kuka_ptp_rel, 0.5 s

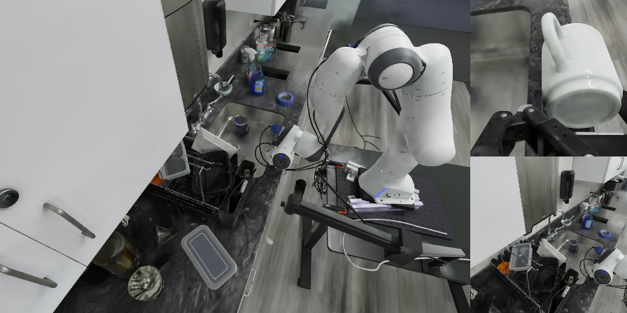R joints 1 30 0 -136 -74 121 -10, 408 -164 199, -9 -82 -56, -98 17 -11, 76. Camera 479 675 1067, 15 -62 -77, -97 -24 0

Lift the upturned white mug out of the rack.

PTP_REL {A1 0.37, A2 3.20, A3 -0.43, A4 1.43, A5 -1.09, A6 -0.12, A7 1.58}
GRIP(35.2)
